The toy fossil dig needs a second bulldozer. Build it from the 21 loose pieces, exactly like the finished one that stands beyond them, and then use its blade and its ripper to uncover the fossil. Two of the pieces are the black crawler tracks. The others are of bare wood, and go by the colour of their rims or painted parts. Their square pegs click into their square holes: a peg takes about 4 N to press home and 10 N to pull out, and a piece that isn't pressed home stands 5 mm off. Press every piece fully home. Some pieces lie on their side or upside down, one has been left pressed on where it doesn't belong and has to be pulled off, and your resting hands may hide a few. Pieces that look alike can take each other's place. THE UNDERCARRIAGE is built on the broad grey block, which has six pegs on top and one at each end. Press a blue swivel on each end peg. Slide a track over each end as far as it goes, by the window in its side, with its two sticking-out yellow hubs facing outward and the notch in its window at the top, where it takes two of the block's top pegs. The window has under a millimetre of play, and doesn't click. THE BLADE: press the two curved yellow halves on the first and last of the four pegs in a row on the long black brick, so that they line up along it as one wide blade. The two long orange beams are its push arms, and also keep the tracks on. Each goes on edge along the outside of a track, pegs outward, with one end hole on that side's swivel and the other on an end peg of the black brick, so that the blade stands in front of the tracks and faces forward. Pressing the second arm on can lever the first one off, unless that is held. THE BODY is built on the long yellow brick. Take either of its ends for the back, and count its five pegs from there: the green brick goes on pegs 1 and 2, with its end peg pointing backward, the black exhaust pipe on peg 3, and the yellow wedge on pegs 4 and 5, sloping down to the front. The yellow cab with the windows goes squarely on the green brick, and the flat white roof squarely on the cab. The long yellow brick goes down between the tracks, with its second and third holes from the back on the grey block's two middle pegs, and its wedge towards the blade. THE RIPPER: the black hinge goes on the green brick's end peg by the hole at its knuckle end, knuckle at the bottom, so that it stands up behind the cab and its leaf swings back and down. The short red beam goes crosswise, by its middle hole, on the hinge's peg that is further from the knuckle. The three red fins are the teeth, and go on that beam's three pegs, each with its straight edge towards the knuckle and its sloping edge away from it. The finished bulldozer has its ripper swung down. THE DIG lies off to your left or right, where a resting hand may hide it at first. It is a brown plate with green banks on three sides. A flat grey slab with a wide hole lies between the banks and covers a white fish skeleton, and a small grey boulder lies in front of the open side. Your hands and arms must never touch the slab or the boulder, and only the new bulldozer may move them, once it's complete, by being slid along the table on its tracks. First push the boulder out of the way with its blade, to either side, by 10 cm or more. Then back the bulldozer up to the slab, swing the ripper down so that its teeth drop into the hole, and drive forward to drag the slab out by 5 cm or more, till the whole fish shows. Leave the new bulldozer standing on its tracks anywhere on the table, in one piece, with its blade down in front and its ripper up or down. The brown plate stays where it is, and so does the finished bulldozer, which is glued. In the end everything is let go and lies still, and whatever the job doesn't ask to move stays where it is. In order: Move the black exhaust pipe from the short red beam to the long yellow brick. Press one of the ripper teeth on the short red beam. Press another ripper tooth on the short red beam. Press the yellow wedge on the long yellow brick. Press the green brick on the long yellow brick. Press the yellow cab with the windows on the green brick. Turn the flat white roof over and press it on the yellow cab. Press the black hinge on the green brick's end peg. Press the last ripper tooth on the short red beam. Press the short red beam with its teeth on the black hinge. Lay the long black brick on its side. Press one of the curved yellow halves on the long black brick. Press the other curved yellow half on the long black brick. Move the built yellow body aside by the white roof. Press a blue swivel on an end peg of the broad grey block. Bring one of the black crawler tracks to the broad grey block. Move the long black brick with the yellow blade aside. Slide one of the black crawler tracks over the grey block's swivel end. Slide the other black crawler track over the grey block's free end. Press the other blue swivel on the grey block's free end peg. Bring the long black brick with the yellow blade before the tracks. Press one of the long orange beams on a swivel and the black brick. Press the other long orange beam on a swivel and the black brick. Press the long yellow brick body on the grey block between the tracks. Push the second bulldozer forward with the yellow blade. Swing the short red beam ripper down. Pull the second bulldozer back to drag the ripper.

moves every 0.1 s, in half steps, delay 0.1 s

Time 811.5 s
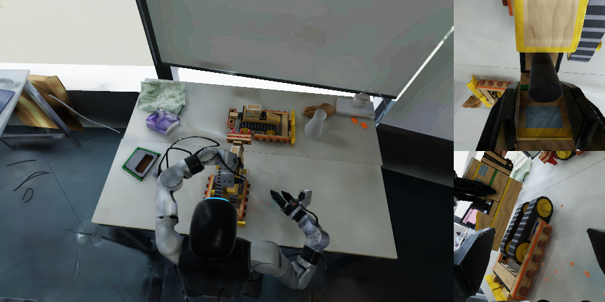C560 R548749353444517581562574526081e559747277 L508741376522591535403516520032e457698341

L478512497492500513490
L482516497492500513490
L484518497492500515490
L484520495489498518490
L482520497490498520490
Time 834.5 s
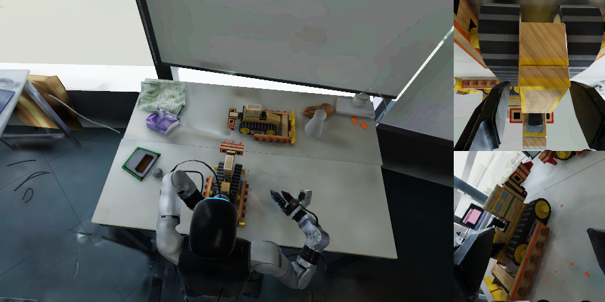C560 R548749353445517581562574526081e559747277 L498758356511569571401501515051e459704342

L510494499501504496500
L510494499501504496500
L512494498503504495500
L512492498502504493500
L513492500502504493500
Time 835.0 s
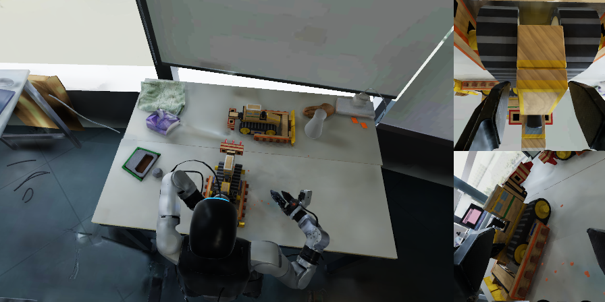C560 R548749353445517581562574526081e559747277 L498758356510570571401500514051e459704342

L511492501502504493500
L513492500502504493500
L513492500502504493500
L513492500502504493460
L513492500502504493460
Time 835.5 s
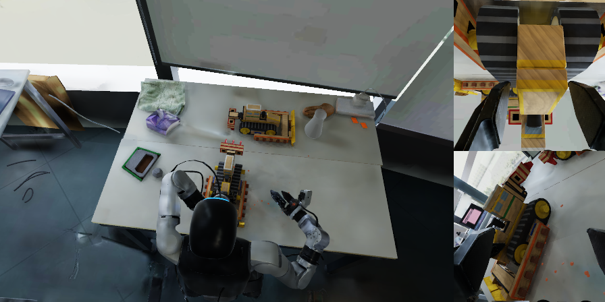C560 R548749353445517581562574526081e559747277 L498758356510570571401500514044e459704342

L513492500502504493463
L511492501503504495470
L508492499503504495470
L508494499503502495470
L509494501
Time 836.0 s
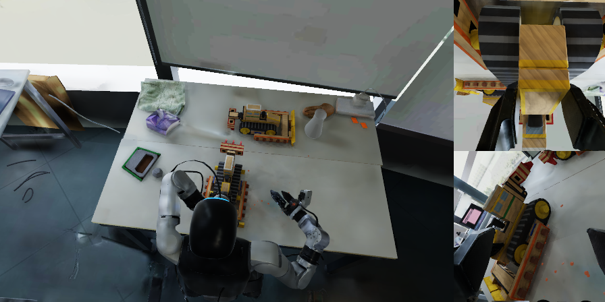C560 R548749353445517581562574526081e559747277 L498758356511570571401501515031e459704342

L507494502
L507494502
L507494502
L496494514501496496490
L485496526501492496490
L472498538501486497490
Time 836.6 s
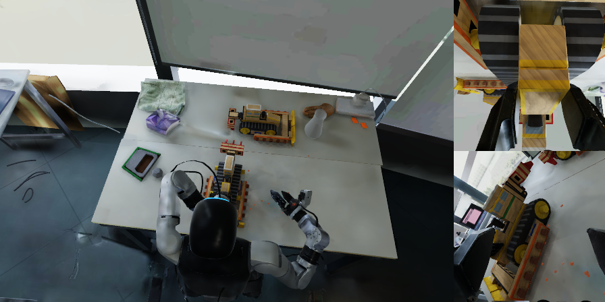C560 R548749353445517581562574526081e559747277 L498758356512570571401502515031e458704342

L462502544502482499490
L452502560501476502490e472482497
L447502572499472503490e469480495
L453502563499476504490
L456502567499478503490
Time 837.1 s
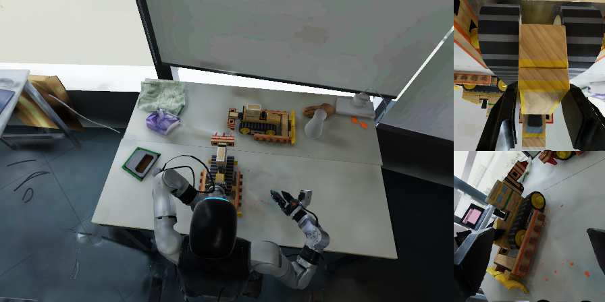C560 R548749353445517581562574526081e559747277 L492758366506569572400504504031e452701342

L462502571499482503490
L467500567501484502490
L466500572501488502490
L468500576500492500490
L468500571500492500490
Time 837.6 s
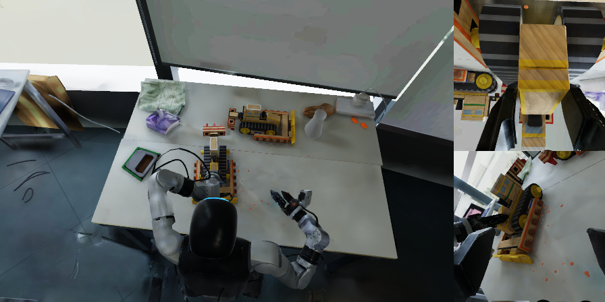C560 R548749353445517581562574526081e559747277 L487758378500569572400503497031e449700341

L466500572498494501490
L466500576498500501490
L467500567
L461500569500506500490
L458500570500512500490
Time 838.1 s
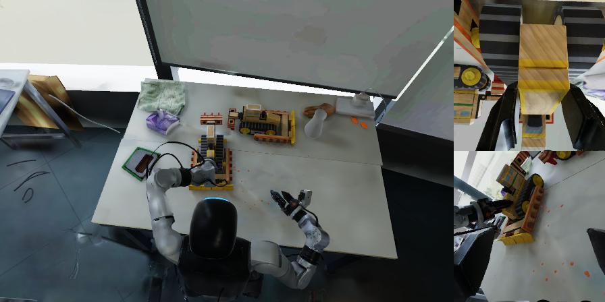C560 R548749353445517581562574526081e559747277 L483758394502569572400504500032e448700341

L456502565501512502490
L453502555501514502490
L453502544501516502490
L452502539501516502490
L455502531499510504490
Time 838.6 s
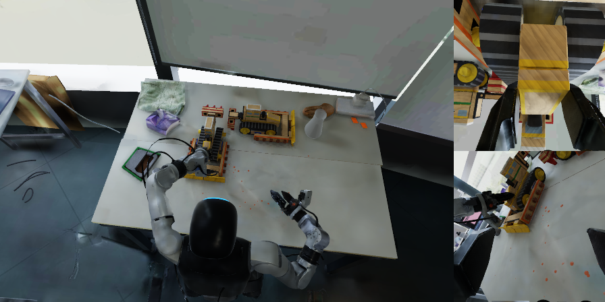C560 R548749353445517581562574526081e559747277 L478758405515569571401505515032e447701341

L457502524499508504490
L457502518499506504490
L458502513501506502490
L460502513501504502490
L460502513501504504490
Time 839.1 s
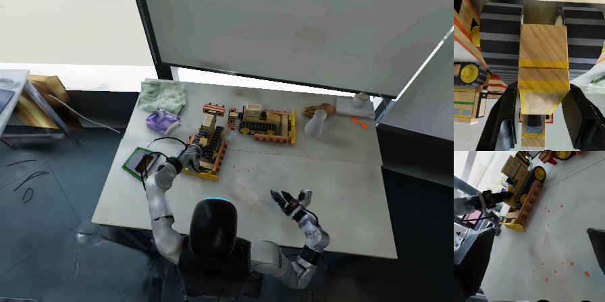C560 R548749353445517581562574526081e559747277 L474758408523569569404506526032e447702341

L458502513501502504490
L460502513501502504490
L464502512
L467502509499494504490
L471502507499492504490
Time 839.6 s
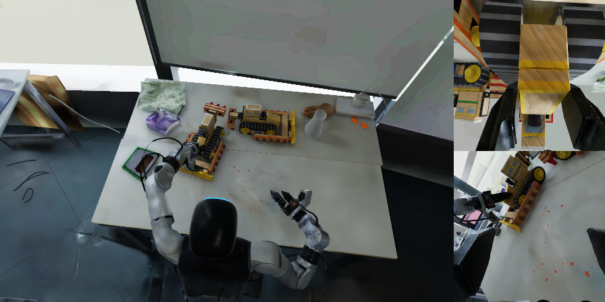C560 R548749353445517581562574526081e559747277 L472758410528568568406506533032e446703340

L473504507499490504490
L473502507499490504490
L473502507499490504490
L472504505499492504490
L472504505499492504490
L472502505499490504490
L472502505499490504490
L472504505499492504490
L472502505499492504490
L473502507499492504490
L463502508501496510490
L451502512502502514490
L439504513502504514490
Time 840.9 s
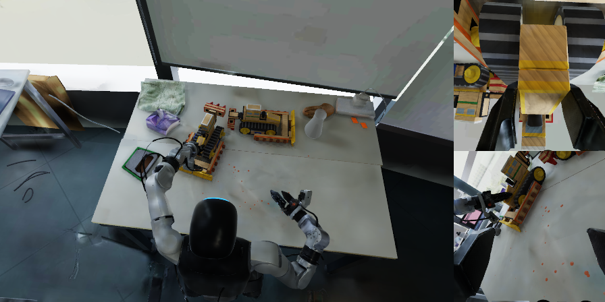C560 R548749353445517581562574526081e559747277 L471758410528568567406504535032e446703341

L429504514501502510490
L439504511501496508490
L437504508501496508490
L437506506498496507490
L437506506498496507490
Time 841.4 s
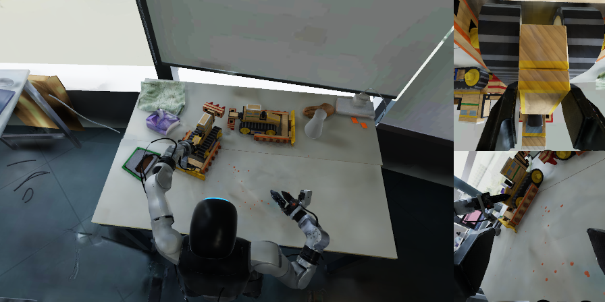C560 R548749353445517581562574526081e559747277 L466758411533568566410502542032e445704341

L443506506498494507490
L446508503498492507490
L449508499498492507490
L447510498496492508490
L442510498496494508490
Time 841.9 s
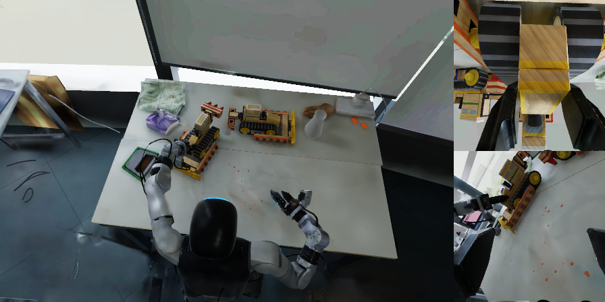C560 R548749353445517581562574526081e559747277 L462758411535568564411503546032e445706340

L444510495496494508490
L449510498498492507490
L455510498496490508490
L462510500496490506490
L462510500496488508490
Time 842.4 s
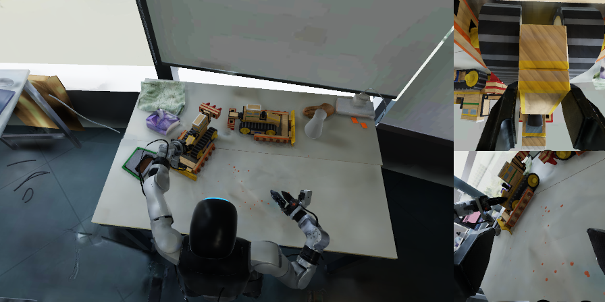C560 R548749353445517581562574526081e559747277 L459758411536568564412502548032e444706340

L465508501498488507490
L464510499498488507490
L464508499498490507490
L464510499498490507490
L464510499496488508490
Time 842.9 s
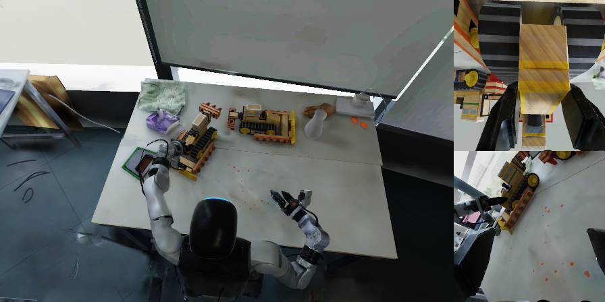C560 R548749353445517581562574526081e559747277 L459758411536568564412502548032e443706340

L464510499496488506490
L464510499496488506490
L464508499497490505490
L464510499498490507490
L469516481493494504490
L474524460489498504490
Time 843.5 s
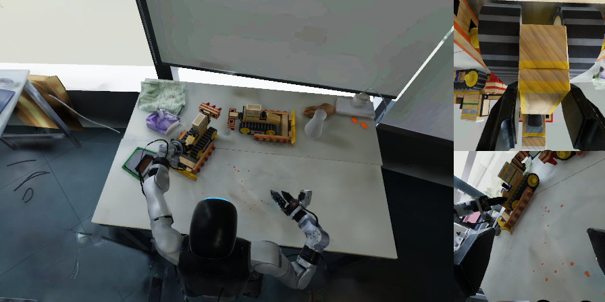C560 R548749353445517581562574526081e559747277 L459758411536568564412502547032e443706340

L468524447489498504490
L467524443490496503490
L464524440490494501490
L464526440490494501490
L463526438489496504490e450494463
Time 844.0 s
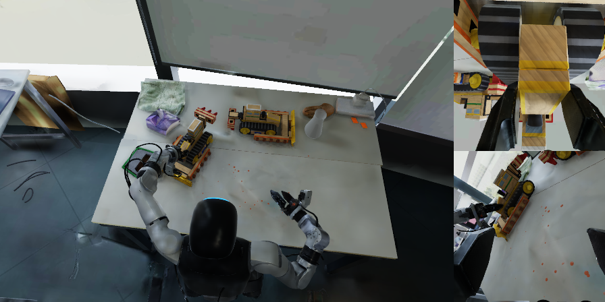C560 R548749353445517581562574526081e559747277 L454758403536568564412502547032e434700335

L463526438489496504490e452498463
L465524438489496504490
L467526437489496504490
L467526435488498502490
L465526436488498502490
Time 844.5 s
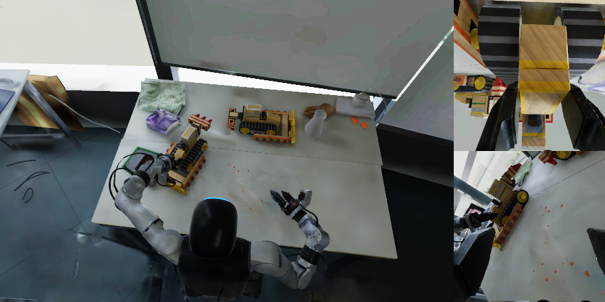C560 R548749353445517581562574526081e559747277 L449758393535568565411502546032e425698327

L465526436489496504490
L465528436489496504490
L474526452489496504490
L475526455488496502490
L473526456486496502490
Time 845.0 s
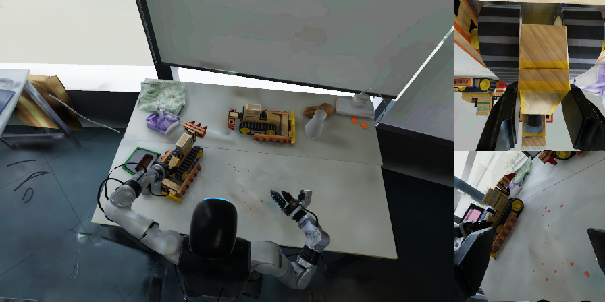C560 R548749353445517581562574526081e559747277 L444758384535568565411502546032e419697319

L470526453488496502490
L478526463489496504490
L481526466489496504490
L479526467486496502490
L476526466486496502490
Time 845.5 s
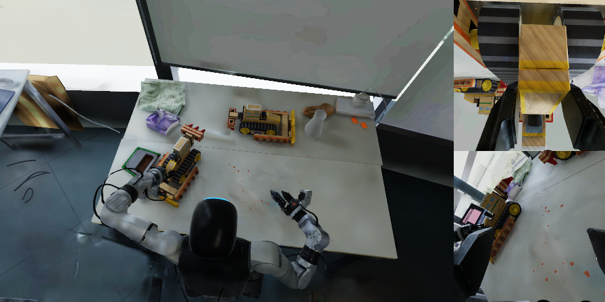C560 R548749353445517581562574526081e559747277 L442758380535567565411502546032e417697315

L478526465488496502490e489510478
L478526465488496502490e489510478
L479524467488496502490
L483524472487496504490
L486524475486494502490
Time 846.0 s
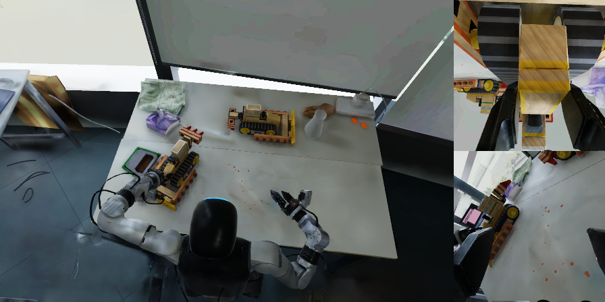C560 R548749353445517581562574526081e559747277 L440758377536567565412502547032e415697312

L487526479486494502490
L485526480488494502490
L486526482488496502490
L488524481488496502490
L486526482486494502490
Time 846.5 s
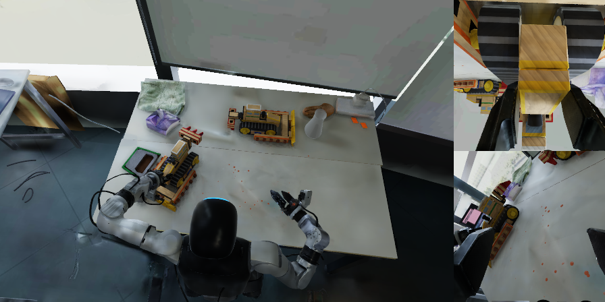C560 R548749353445517581562574526081e559747277 L440758376535567565412502547032e415697311

L488526481486496502490
L488526481486496502490
L488526481488496502490
L488526481488496502490
L488526481488496502490
L488526481486496502490
L513514494491496499490
L538502507494494496490
L536502507496496495490
L551494515499500492490
L568484522503502489490
L562484518503504489490
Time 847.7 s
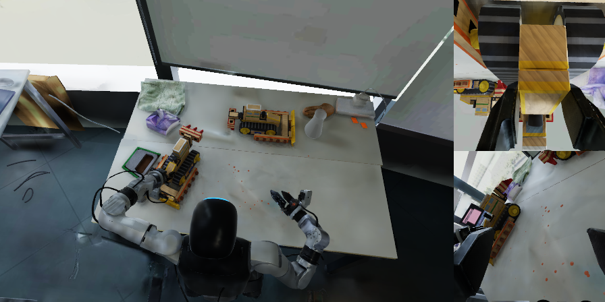C560 R548749353445517581562574526081e559747277 L443758379532568566409501542032e416697314

L549494501498490492490
L535504491494474496490
L533508485493462498490
L527510479491460499490
L525510473491462499490
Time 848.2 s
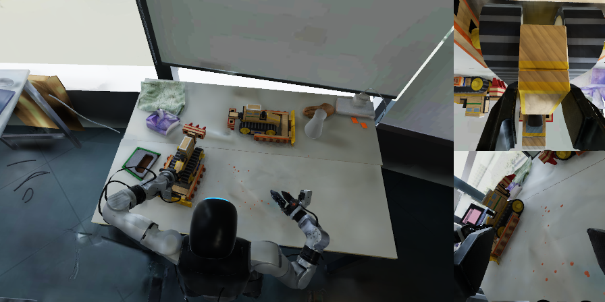C560 R548749353445517581562574526081e559747277 L451758379522568570404501529031e418697318

L524512471491462499490
L522510472493462498490
L521510472492462496490
L521510472492464496490
L521510472492464496490
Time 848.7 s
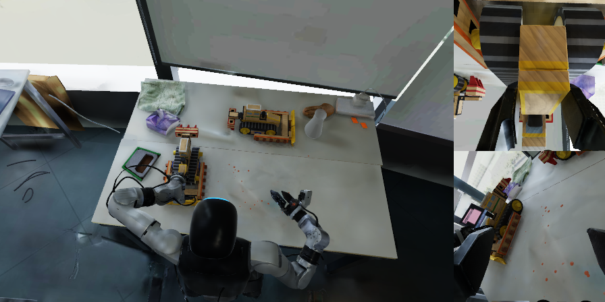C560 R548749353445517581562574526081e559747277 L455758376501568573400501501031e421699323

L519510473493464498490
L519508473493464498490
L515508476493464498490
L514508477493462498490e534530533
L510506480493462498490e537528530
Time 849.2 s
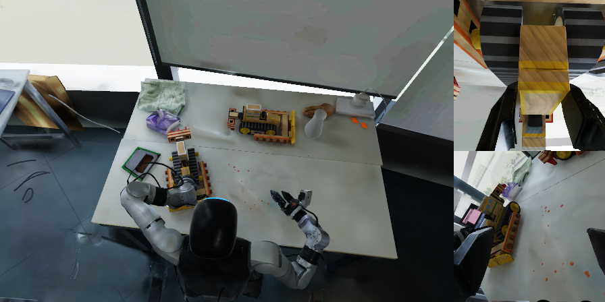C560 R548749353445517581562574526081e559747277 L459758373482569571403502474032e428703331

L509504482495462497490
L499506484494460500490
L493506485496456499490
L489506487496456501490e559490527
L489506487494454502490e565478525
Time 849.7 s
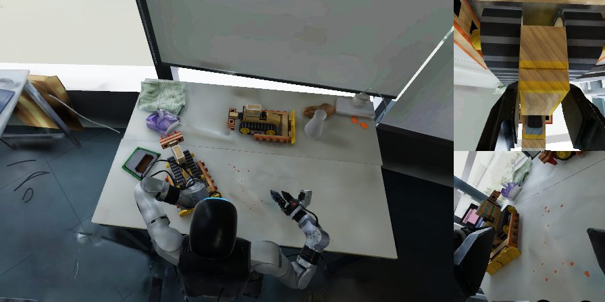C560 R548749353445517581562574526081e559747277 L462758370465570563413502450032e437707338

L483506487494454502490
L479506488496452501490
L475506489496452501490
L472506490494452502490
L470504497496454501490
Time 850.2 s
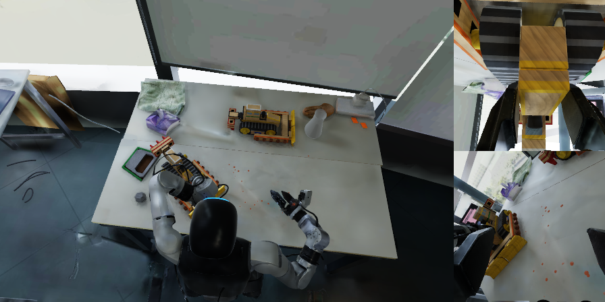C560 R548749353445517581562574526081e559747277 L462758370451570551430503429032e449704341

L469502502498454501490
L470502503498460501490
L470500503498470501490
L472500505498478501490e508488499
L475500506500482500490e510484499
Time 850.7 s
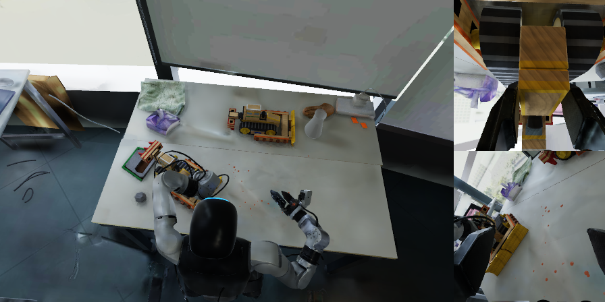C560 R548749353445517581562574526081e559747277 L459758371441571539447503416032e452704342

L472500505501480502490
L471500507503478501490
L476500504501484502490
L484498501501488502490
L487498500501492502490
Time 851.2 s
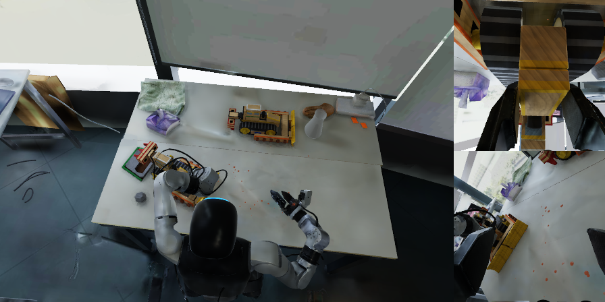C560 R548749353445517581562574526081e559747277 L456758373439571535453503412032e453702342

L487498500501492502490
L487500500501494502490
L487498500501494502490
L489498499501494502490
L487498498501494502490
L487498500501494502490
L489498499501494502490
L489498497501494502490
L487500500501494502490
L487498500501494502490
L478500497499492503490
L471502495497490503490
L471502495496490501490
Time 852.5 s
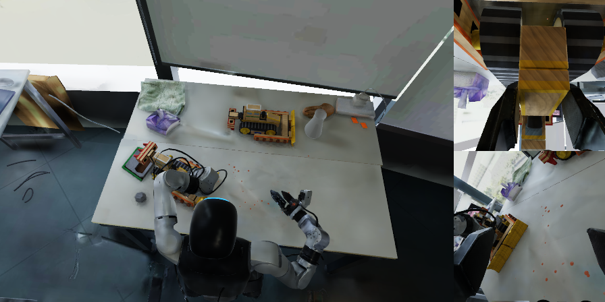C560 R548749353445517581562574526081e559747277 L455758373438571535454503411032e453702342

L471502495496490501490
L471502495499490503490e499486498
L473502494499490503490e504484499
L470504493497490503490
L467504494499490503490
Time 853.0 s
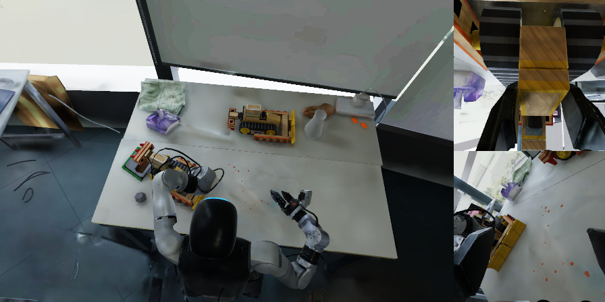C560 R548749353445517581562574526081e559747277 L453758373438571533455502411032e452700341

L468504493499490503490
L475504493499492503490
L479502492497492503490
L481502493497492503490
L483504493497492503490
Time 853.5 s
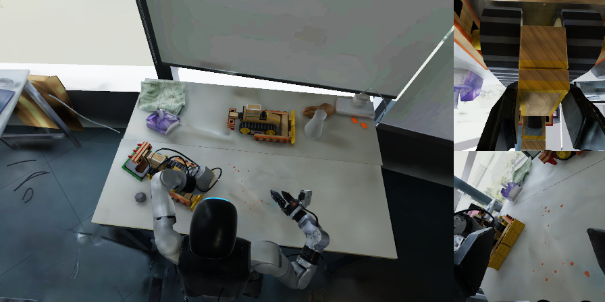C560 R548749353445517581562574526081e559747277 L451758374438571533456503410032e451700341

L483502493497492503490
L483502493499492503490
L483504493499492503490
L483502493499492503490
L483502493497492503490
L483504493497492503490
L483502493497492503490
L483502493499492503490
L483504493499492503490
L492502496500496500490
L502502499501498497490
L504502501501500497490
L507502502501502496490
L507502502499502496526
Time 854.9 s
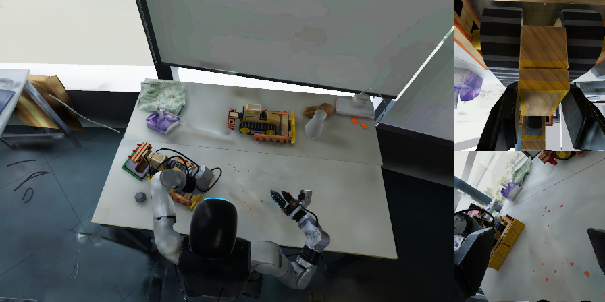C560 R548749353445517581562574526081e559747277 L451758374438571533456504410032e451700341

L506502500499502498526
L504502499499500498521
hold
L499496503
L499494503
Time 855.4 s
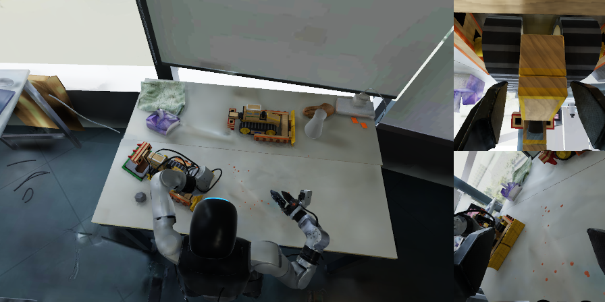C560 R548749353445517581562574526081e559747277 L452760373440572533454503411056e451700341

L499494503
L499494503
L499494503
L502476499
L506456498
L511444494e511446488
L511446490e512446486
L501442489494514502500
L491440492492530501500
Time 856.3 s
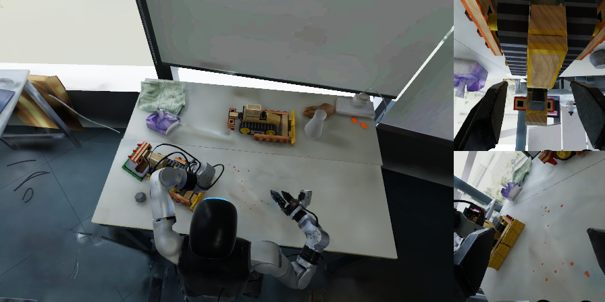C560 R548749353445517581562574526081e559747277 L454749373440572535454505411056e451691338

L475438500492540501460
L468444504492546501460
L455450510492548501460
L445456513490550503478
L438466516490550503494
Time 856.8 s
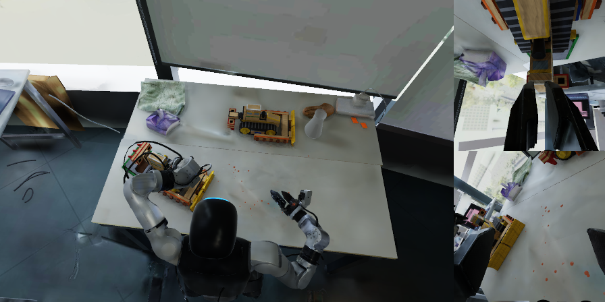C560 R548749353445517581562574526081e559747277 L446735374454575547433505426004e436681327

L433472520491548505500
L452486515493532504500
L451490516493532504500e463528470
L441490519494538502500e466530473
L428488525496544501500
